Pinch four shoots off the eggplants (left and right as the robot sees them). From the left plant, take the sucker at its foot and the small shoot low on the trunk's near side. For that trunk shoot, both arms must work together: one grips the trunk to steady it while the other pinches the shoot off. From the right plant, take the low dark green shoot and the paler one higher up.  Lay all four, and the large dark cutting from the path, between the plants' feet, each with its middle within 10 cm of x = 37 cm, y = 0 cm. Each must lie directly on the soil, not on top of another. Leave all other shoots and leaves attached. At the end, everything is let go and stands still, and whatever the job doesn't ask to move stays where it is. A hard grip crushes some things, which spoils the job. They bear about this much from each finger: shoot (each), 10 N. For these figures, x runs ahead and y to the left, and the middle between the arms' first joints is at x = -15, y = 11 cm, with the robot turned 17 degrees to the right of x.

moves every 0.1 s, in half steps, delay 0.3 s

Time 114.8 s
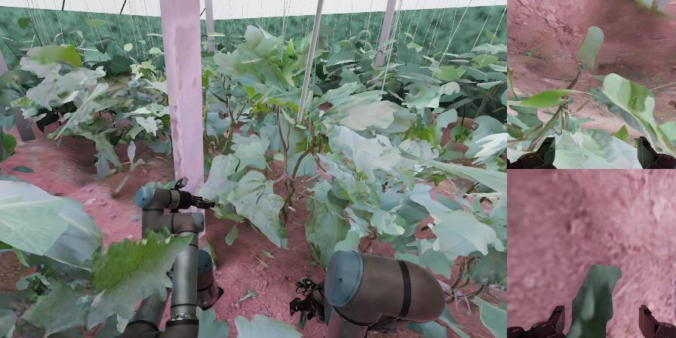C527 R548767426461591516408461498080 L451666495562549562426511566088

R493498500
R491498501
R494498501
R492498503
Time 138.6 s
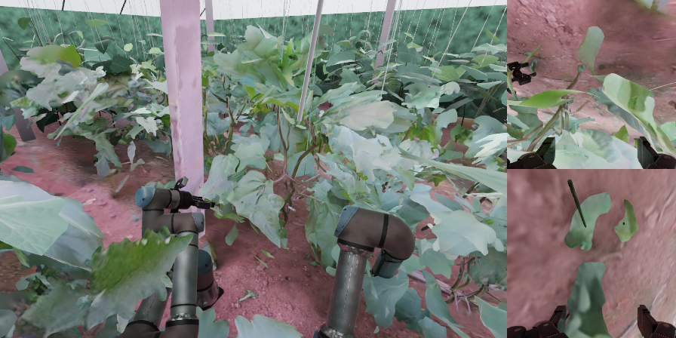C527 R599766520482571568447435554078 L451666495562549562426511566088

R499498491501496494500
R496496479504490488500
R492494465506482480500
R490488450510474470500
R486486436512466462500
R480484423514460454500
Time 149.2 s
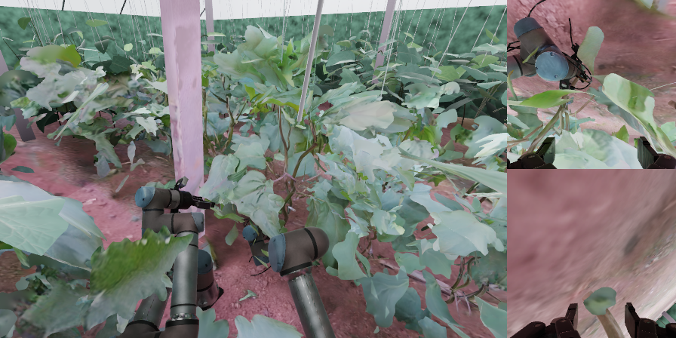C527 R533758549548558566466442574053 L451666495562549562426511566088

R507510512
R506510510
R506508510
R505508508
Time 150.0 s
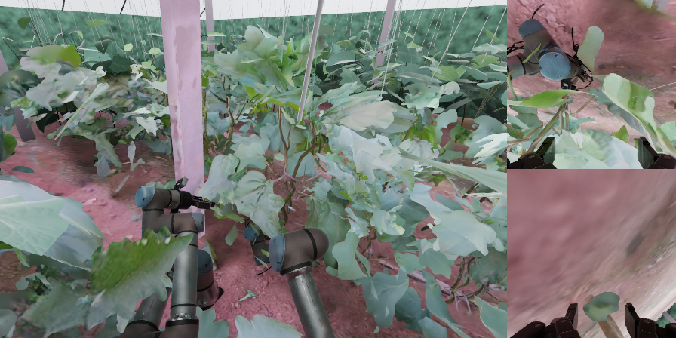C527 R535761551548557566466442574053 L451666495562549562426511566088

R503506505
R503504505
R503504505
R503504505
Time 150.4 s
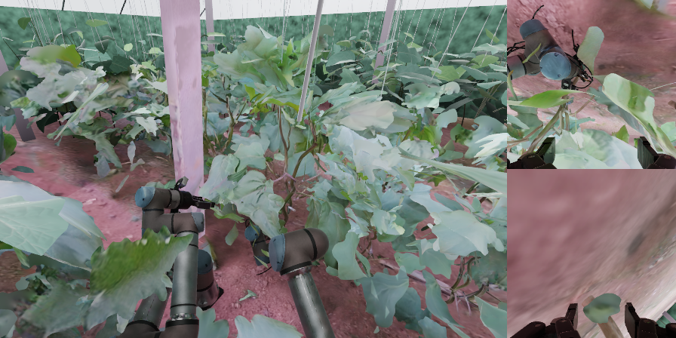C527 R535761552548557566466442574053 L451666495562549562426511566088

R503506505
R504506507
R504506507
R501504506
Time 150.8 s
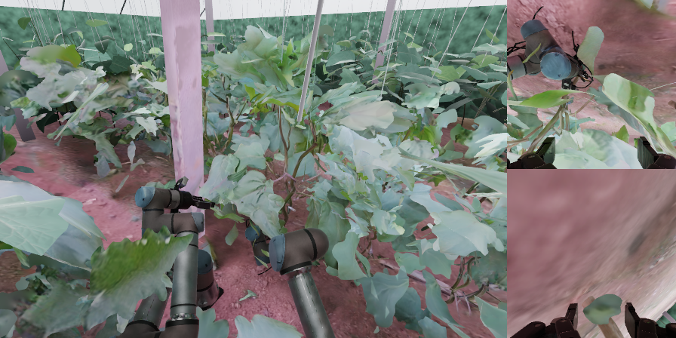C527 R536762552548557566466442574053 L451666495562549562426511566088

R500504504
hold
hold
hold
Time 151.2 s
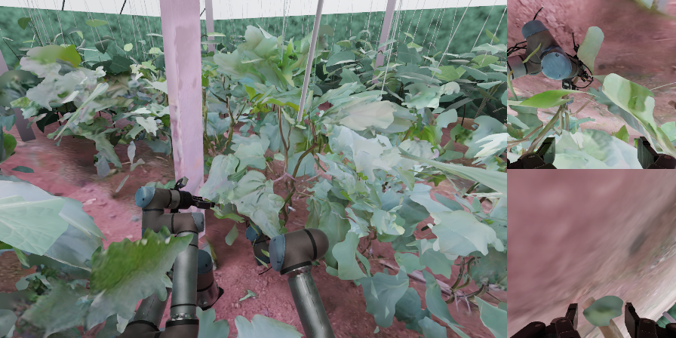C527 R536762553548557566466442574053 L451666495562549562426511566088

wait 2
R500500500500500500489
R500498500500500500489
R500500500500500500489
hold
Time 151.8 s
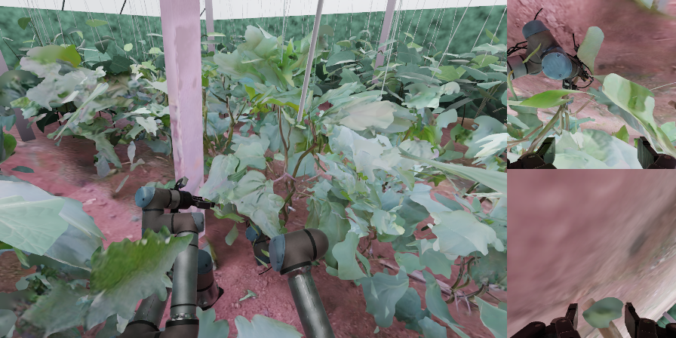C527 R536763553548558567466442574053 L451666495562549562426511566088

hold
hold
hold
hold
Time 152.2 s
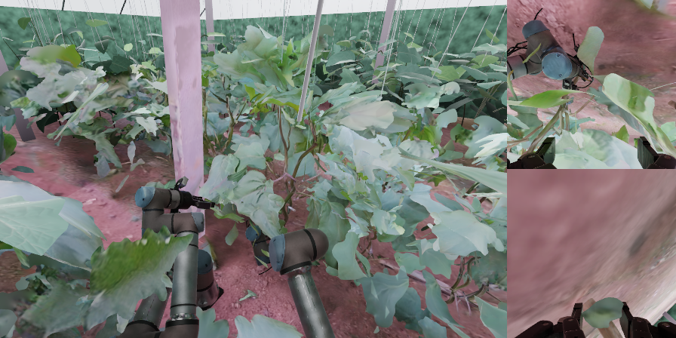C527 R536763553548558567466442574043 L451666495562549562426511566088

R500500500500500500506
R500500500500500500506
hold
R500498500
R500498500500500500494
R500500500500500500493
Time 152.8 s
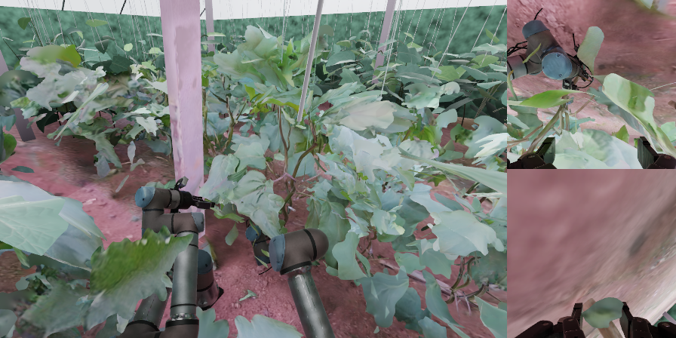C527 R536763553548558567466442574048 L451666495562549562426511566088

R500500500500500500493
R500500500500500500493
hold
hold
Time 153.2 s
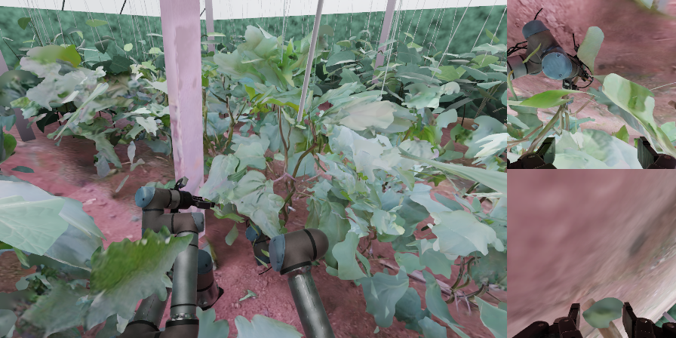C527 R536763553548558567466442574046 L451666495562549562426511566088

hold
R499500498
R497498499
R491496496
R485494495
R477478479
R471460461
R472446451
R476440447
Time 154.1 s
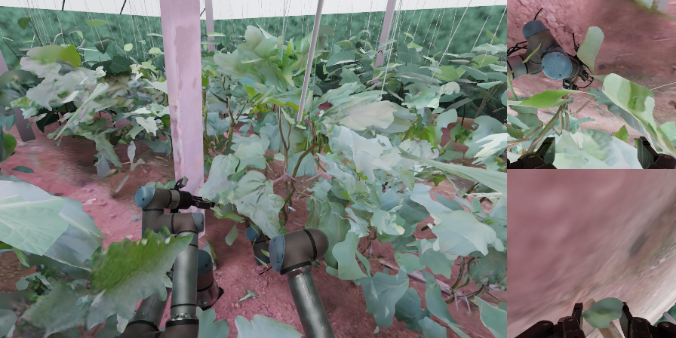C527 R536763553548558566466442574042 L451666495562549562426511566088

R481454458
R486466471
R491480482
R496488490
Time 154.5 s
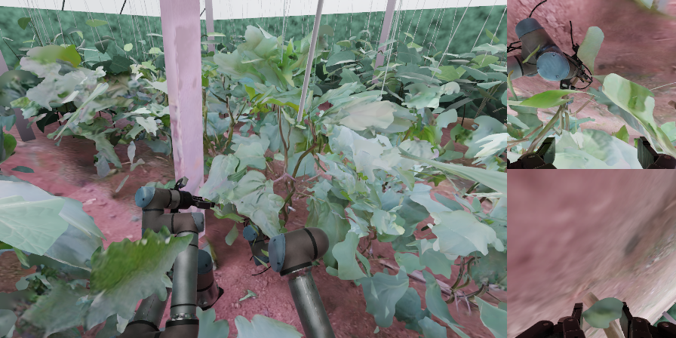C527 R532757548548558566466442574042 L451666495562549562426511566088

R497492495
R498496497
R499496498
hold
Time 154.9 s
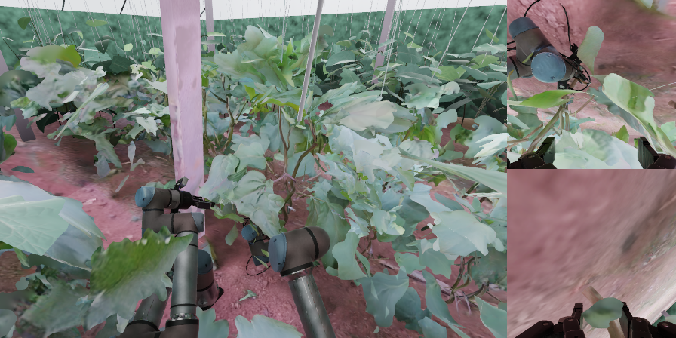C527 R532755546548558566466442574042 L451666495562549562426511566088

hold
hold
hold
hold
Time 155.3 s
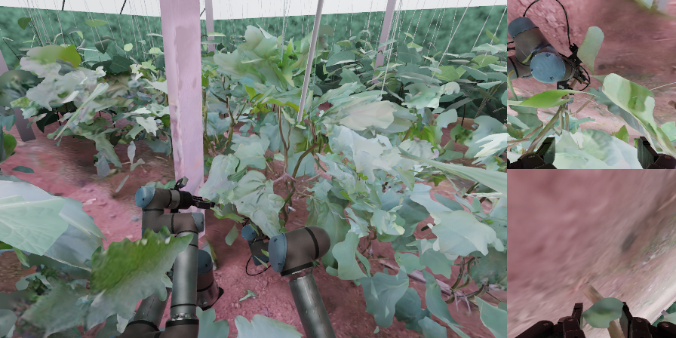C527 R531754545548558567466442574042 L451666495562549562426511566088

R508506497494498494500
R528516487479496482500
R557530471458490463500
R592544452434484444500
R624550430410478429500
R643552413394472420500
R652546400382468418500
R646536397381468423500
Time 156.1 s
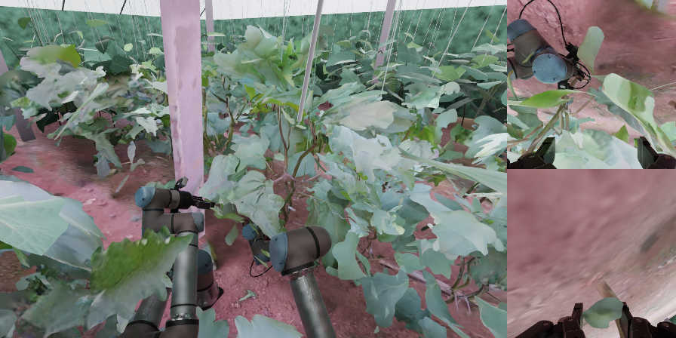C527 R537757542553560560457459580042 L451666495562549562426511566088

R629524405391470436500
R600514423414476453500
R567508449443484470500
R540504470465490482500
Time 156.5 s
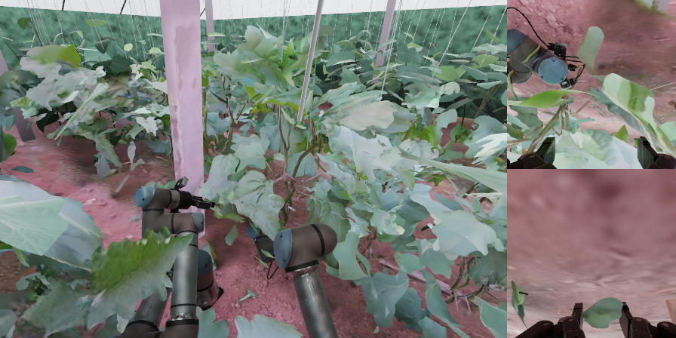C527 R556764530570562536441521578042 L451666495562549562426511566088

R523502483482496490500
R512500493491498496500
R507500496
R504500500
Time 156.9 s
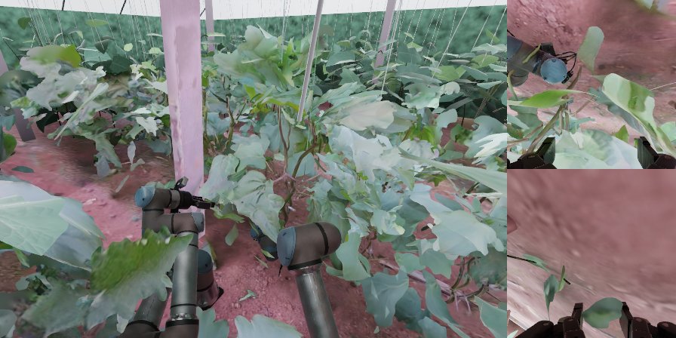C527 R563765524575560526441545567042 L451666495562549562426511566088

hold
hold
hold
hold
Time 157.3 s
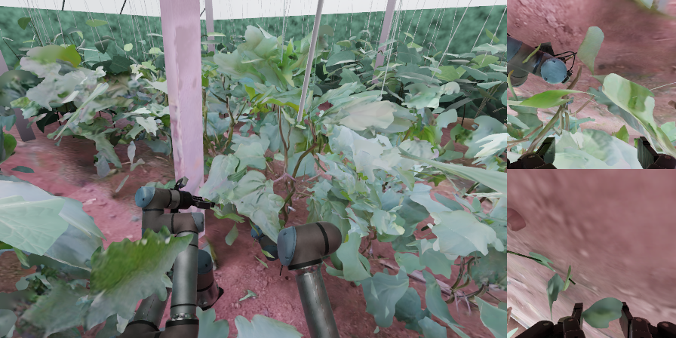C527 R564765524576560525441547565042 L451666495562549562426511566088

hold
R500500500502500499514 L500500500500500500468
R500498500502500499514 L500500500500500500468
R500498500502500499514 L500500500500500500468
R500500500502500499514
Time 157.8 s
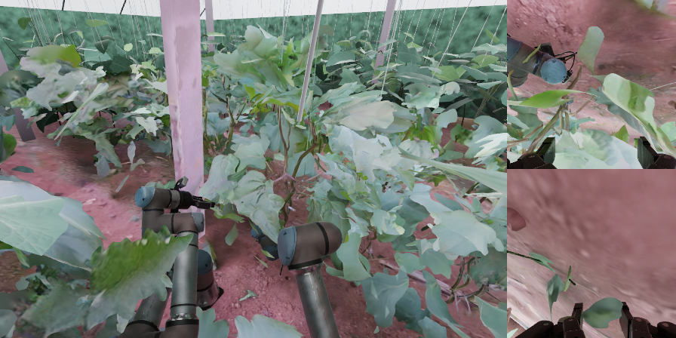C527 R564765524576561525441547565042 L451666495562549562426511566088

L500500500500500500475
L500500500500500500490
hold
R499504498
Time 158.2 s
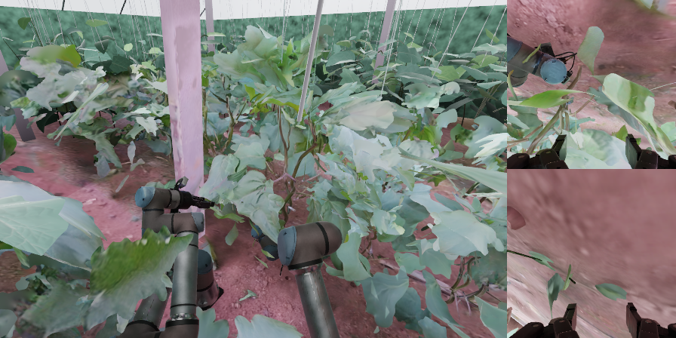C527 R564764524576560525441547566056 L451666495562549562426511566061

hold
hold
hold
hold
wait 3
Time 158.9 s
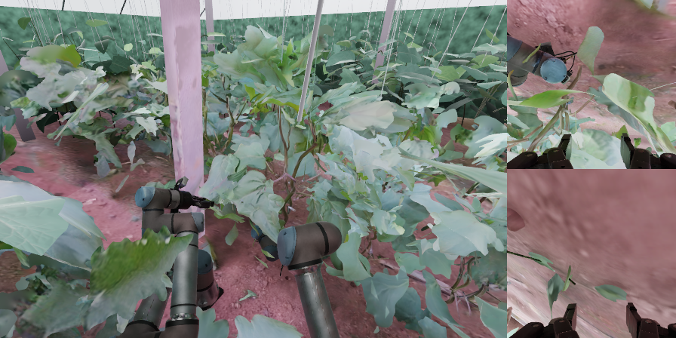C527 R564765524576560525441547566056 L451666495562549561426511566056

L500528514496500500500
L497598544487502501500
L493692573475504502500
L494778581463504502500
L497742563468504501500
L499758540468504501500
L502714518472504501500
L501658506479504501500
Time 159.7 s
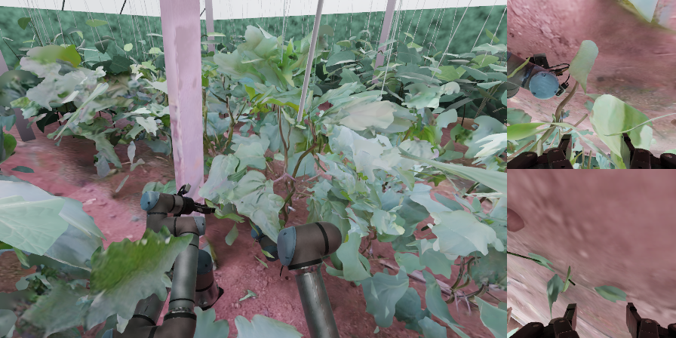C527 R564765524576560525441547566056 L450689503563555555427518566056

L500602500487502501500
L501556497493502500500
L500528500
L500514500
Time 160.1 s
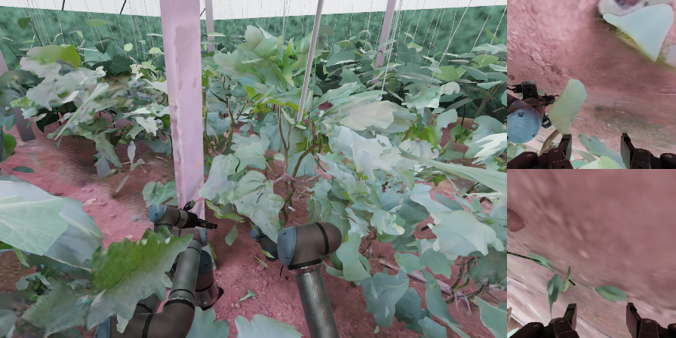C527 R564765524576560525441547566056 L450712506563561548428524564056

L500506500
hold
hold
hold
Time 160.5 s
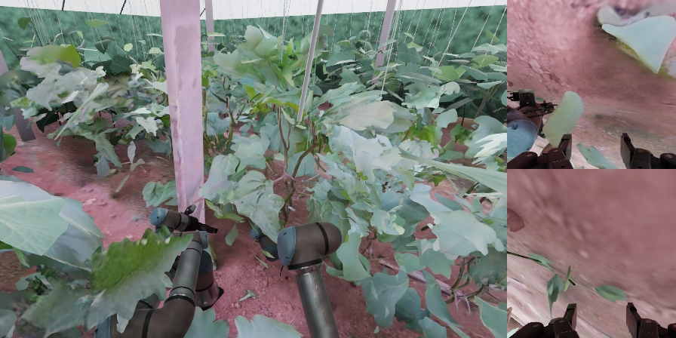C527 R564765524576560525441547566056 L450716506563561547428525564056

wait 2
L501498502
L501498506502502503500
L502498515505504504500
L504496526510506508500
L507496538511508510500
L512496549515510512500
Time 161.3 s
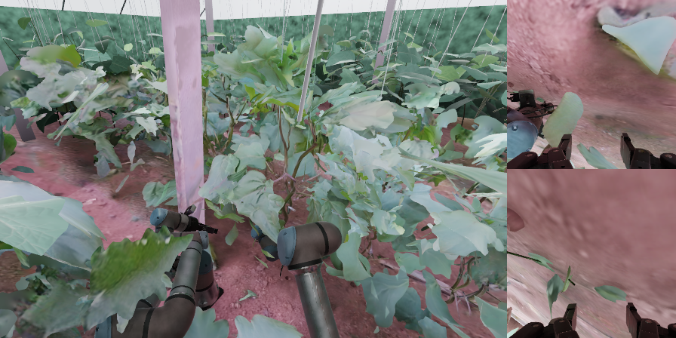C527 R564765524576560525441547566056 L450716506564562547428525565056

L518496559518514514500
L524496568521516515500
L533494576527518516500
L542492582529518517500
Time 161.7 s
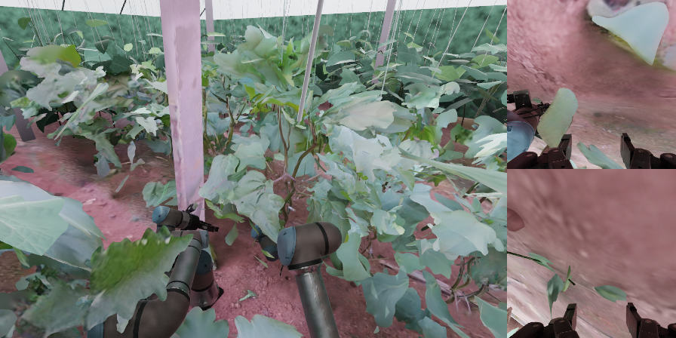C527 R564765524576560525441547566056 L451715510563562548429520568056

L552490588531520516500
L562488591535520514500
L573484591536522513500
L584482589540522511500
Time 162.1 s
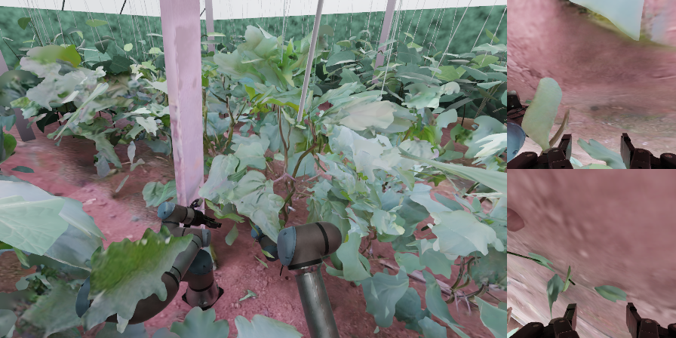C527 R564765524576560525441547566056 L455714519562561549434508574056

L594478583541522510500
L604476576542522507500
L612474569543520504500
L619472558542520500500
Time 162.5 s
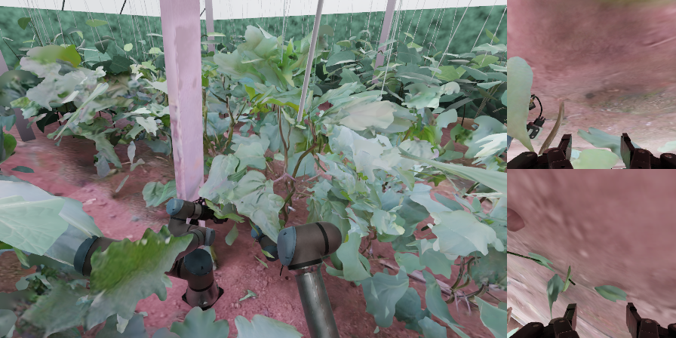C527 R564765524576560525441547566056 L463712530563557553440493580056

L622470548542518495500
L624468536541518493500
L624468524539518490500
L621468512536516487500
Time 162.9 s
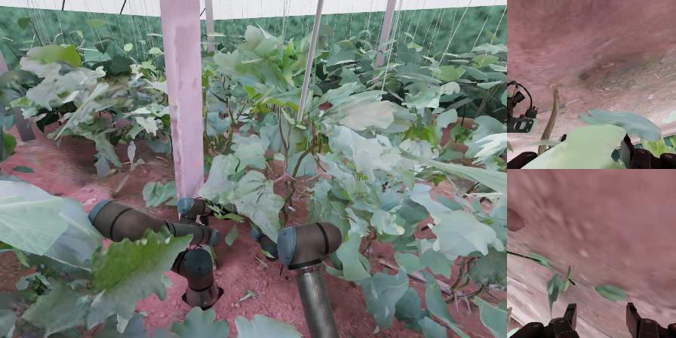C527 R564765524576560525441547566056 L478709539568547557449475582056

L617468502534516486500
L611468492532516483500
L603468483529514482500
L594470477526512481500
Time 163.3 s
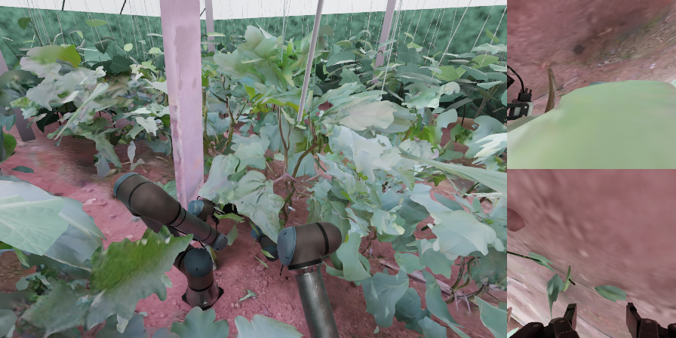C527 R564765524576560525441547566056 L493705542574535558453464581056

L585472473522512482500
L574476470520510483500
L562478471515510483500
L553482472514508484500
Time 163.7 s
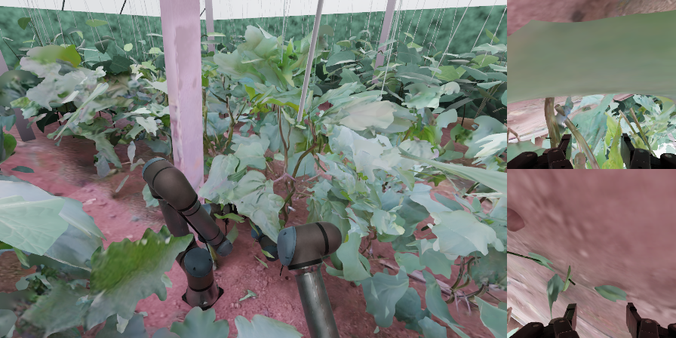C527 R564765524576560525441547566056 L503701541579524557455459579056

L541486475510506486500
L532488480508506490500
L521492485505504492500
L513494490504502495500
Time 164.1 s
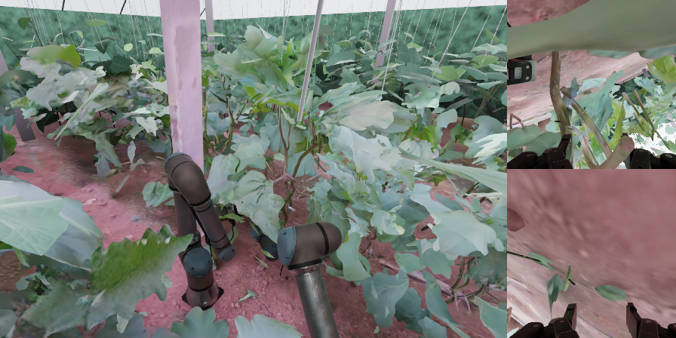C527 R564765524576560525441547566056 L512698537583513555455456578056

L507498493
L503500498
L502500499
hold
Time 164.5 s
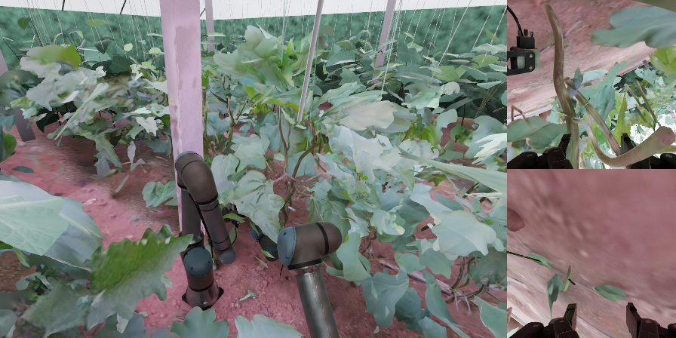C527 R564765524576560525441547566056 L515697535584509554455456578056

hold
hold
R493490497506502501500 L502500499
R490480495512504504500
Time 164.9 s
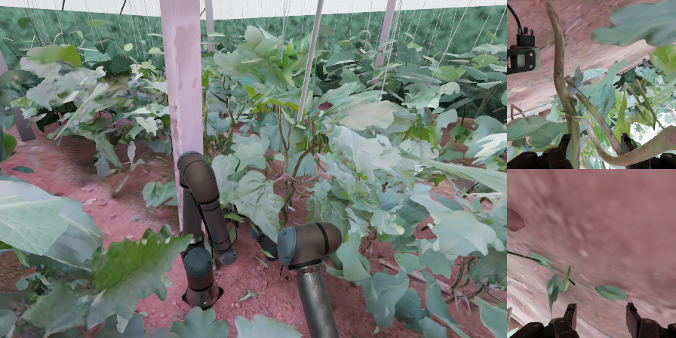C527 R564765524576560525441547566056 L515697535584509554455455577056

R484470493519506507500 L505500497
R479464492524506511500 L506498499
R476460492528508515500 L508498497
R479466492525506513500 L508498497
R475464494528508518500 L511498498498498501500
R475464494533510522500 L512496497
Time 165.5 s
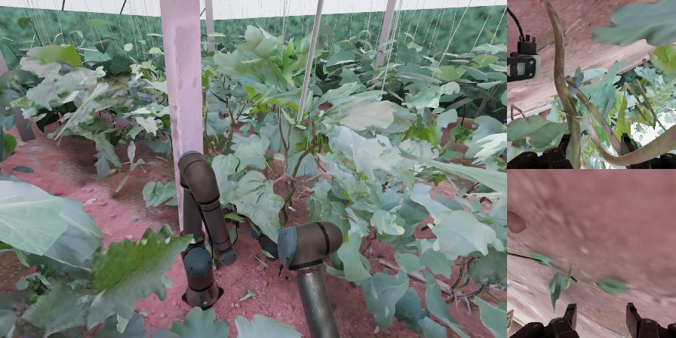C527 R563761523575560528441539571056 L516697535584509554455455577056

R476468496531510523500 L512496497
R473468498534514528500 L516496495497496499500
R471468499537514533500 L517496494
R469470500541516538500 L520496494
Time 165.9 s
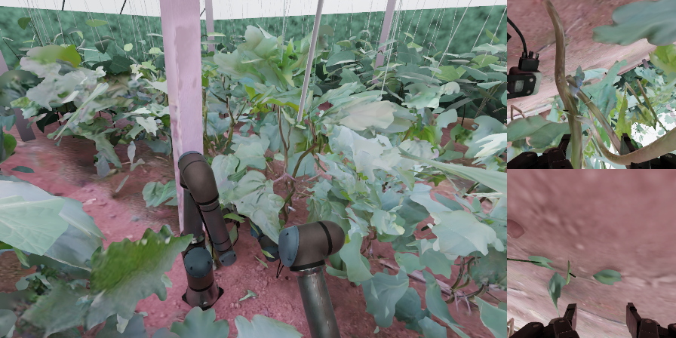C527 R560757522571562533442526577056 L517697535583509554455455577056

R469470503542518544500 L520496494
R469472503543518546486 L522494493497496499500
R470472505544520548486 L522494493
R471472506542520549486 L525494494
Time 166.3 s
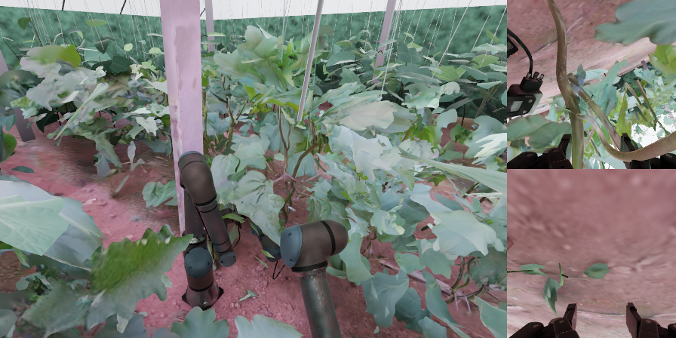C527 R557754522565565538444508582056 L519697534583510555454456577056

R471472506542520549490 L525494494498496501500
R472472508542520549500 L525494494
R472470508542518549500 L522494493
R472470508542518549500 L522494493497496499500
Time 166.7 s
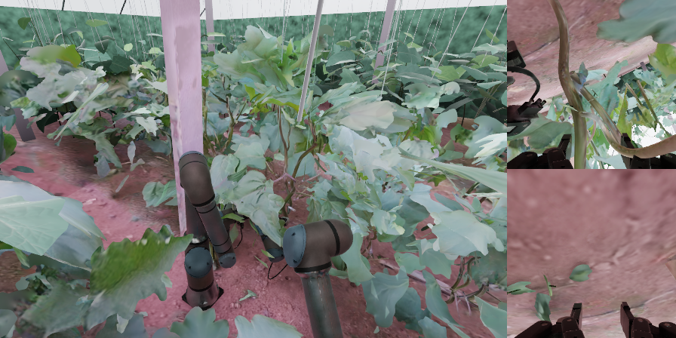C527 R553750523554570547453479586042 L522696533582510556453457577056

R472468508542518549500 L522494493
R472468508541518550500 L522494493
R472468508541520550500 L525494494497496499500
R472466508541520550500 L525494494
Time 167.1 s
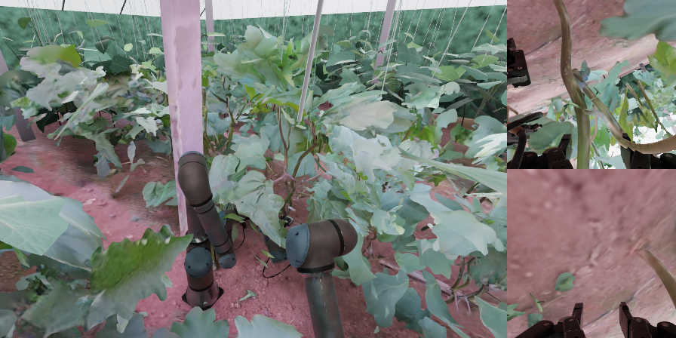C527 R550747524545571554464458584042 L524696532581511557452457576056

R472466508542520552500 L525494494
R474464507542518552500 L525492494498496501500
R474464507542518552500 L525492494
R475464506542518552500 L526490496497496502500
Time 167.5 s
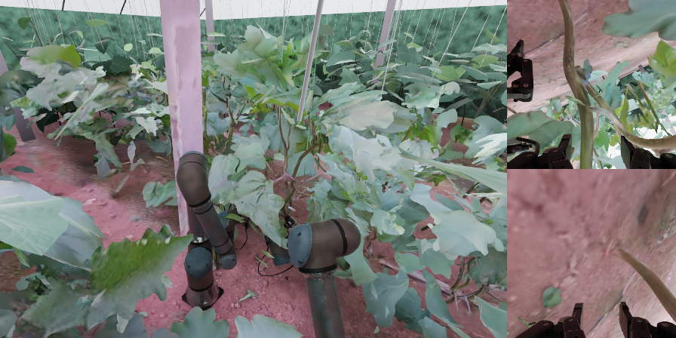C527 R546742525534569564484437576042 L527695532580511559451457576056

R476464508541518550500 L527488497
R476462508539518551500 L528486499496496500500
R476464508539518551500 L529484501496496500500
R477466505539516551500 L530484503496496500500
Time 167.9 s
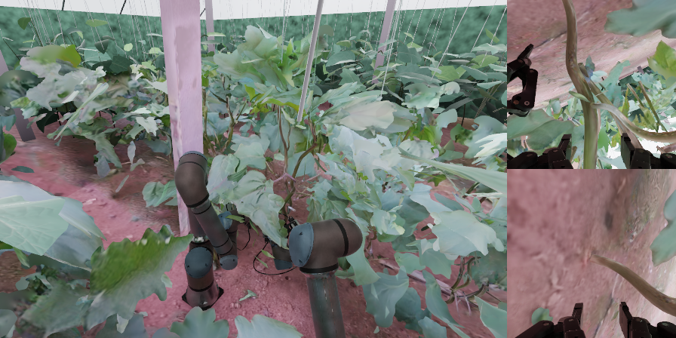C527 R543738526525563574505423564042 L530694531579512560450458575056

R479466504540516553500 L530482503495496503500
R480466503540516553500 L530482503495496503500
R480466503538516554500 L530482503495496503500
R482466502538516554500 L530482503497496502500
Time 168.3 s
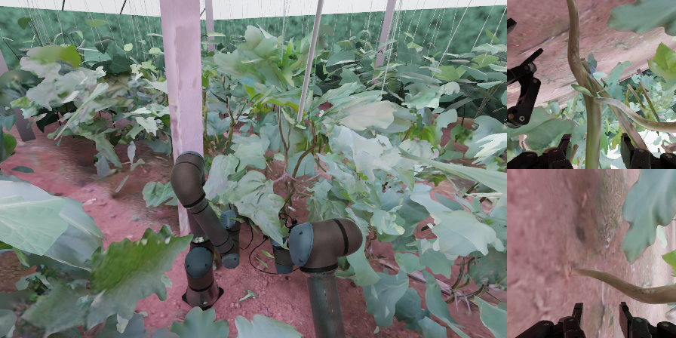C527 R541734527519555581523417551042 L533693531578514561449458575056

R482466502538516554500 L531484504497496502500
R482464502538514554500 L528486504
R482464502538514554500 L527488505496496500500
R482464502540512553500 L522490505
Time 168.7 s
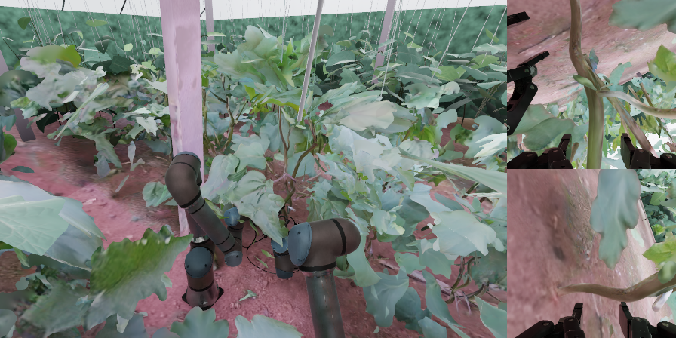C527 R539729527514544588545418534042 L537691531577516562448459575056

R485464502540512553500 L519494507
R487462501540512553500 L514496508
R488462500537512552500 L513498509
R491472501530510540500 L510500508
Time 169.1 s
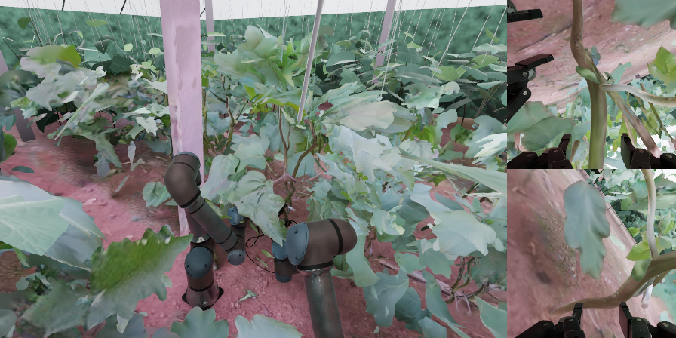C527 R537724528511530595566427516042 L540690532576517563447460575056

R491474501527508540500 L509500506
R491474501528508537500 L509500506
R492478503523506533500 L508500505
R492478503523506533500 L507500507
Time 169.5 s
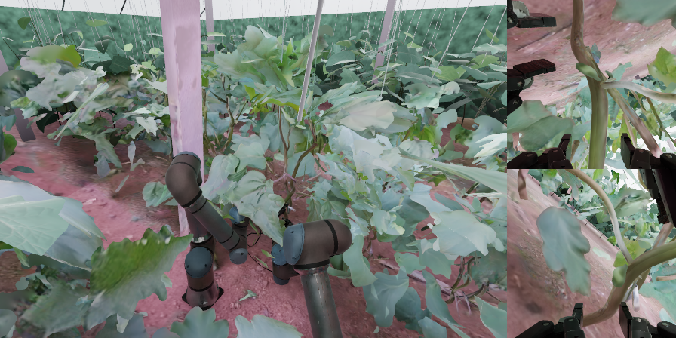C527 R536719528510518598580440503042 L541690533576517563447460575056

R493480504523506533500 L507500507
R493480504523506533500 L506500506
R495484503519506526500 L506500506
R496486505518504524500 L505500504
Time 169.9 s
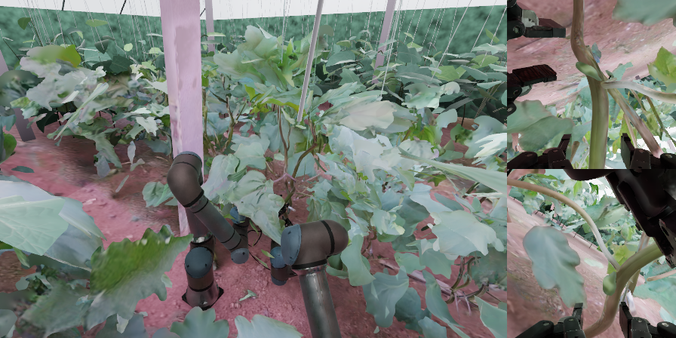C527 R535716528511509599588452495042 L542690533576517563447460575056

R496488505517504523500 L506500506
R497488507517504523500 L506500506
R497490507514504519500 L505500504
R497492507512504516500 L506500506
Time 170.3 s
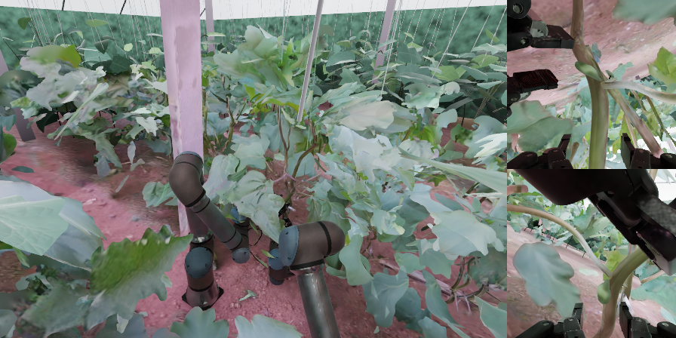C527 R535713529513502599592463489042 L543690534576517563447460575056

R498496508511502514500 L508500505
R498498508509502511500 L508500505
R500500507506502510500 L506500506
R500500507505500508500 L505500504
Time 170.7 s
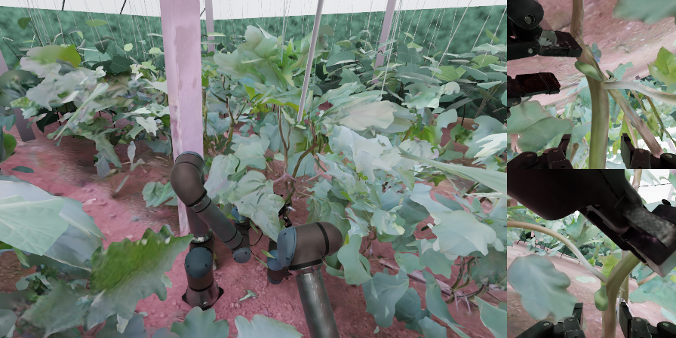C527 R534712530514497599595472485042 L543690534576517563447460575056

R500502507504500507500 L505500504
R500502507504500507500 L505500504
R501502509503500505500 L505500504
R500502507 L505498504
